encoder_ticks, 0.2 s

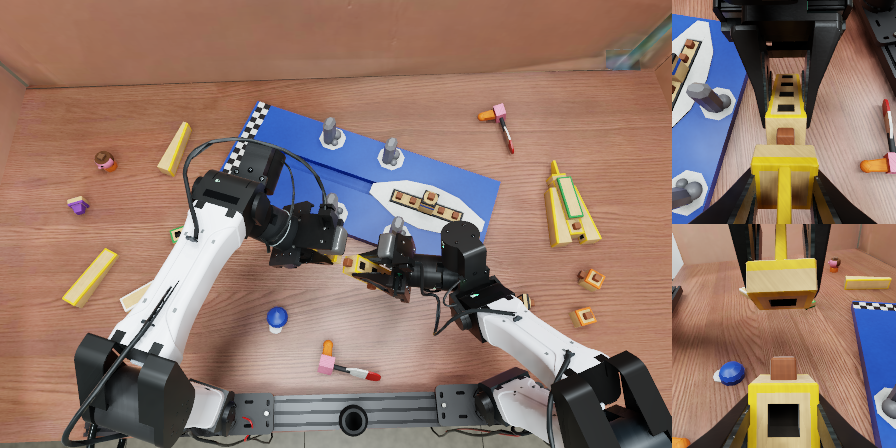R joints 20 77 22 27 -55 -21, 235 -17 160, 21 94 -27, 98 -22 -2, 32. L joints -18 92 77 -68 44 81, 248 39 208, -14 -68 -72, -98 22 -1, 30. Camera 32 32 909, 36 -1 -93, -4 -100 0
2277,2922,2301,2352,1423,1806,32,1839,3098,2920,1278,2548,2970,30

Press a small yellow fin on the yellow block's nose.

2277,2922,2301,2352,1423,1806,18,1839,3102,2910,1282,2553,2960,18
